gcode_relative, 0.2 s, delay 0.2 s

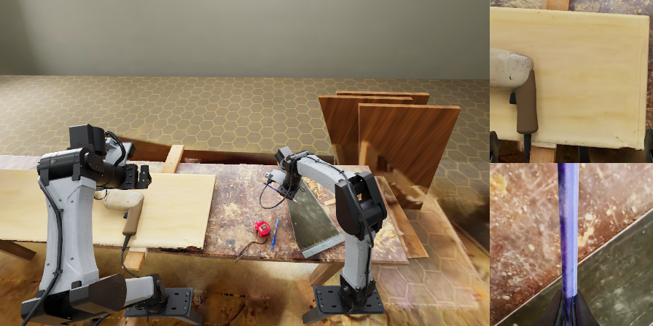R 367 -153 72, 9 3 -100, 81 -58 5, 7. L 270 360 329, 50 3 -87, 3 -100 -2, 98. Camera -113 11 838, 66 1 -75, -1 -100 -2

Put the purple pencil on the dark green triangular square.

T1 G91 G1 X8.5 Y-16.6 Z-1.5 A0.3 B0.3 C-8.0 S1.4
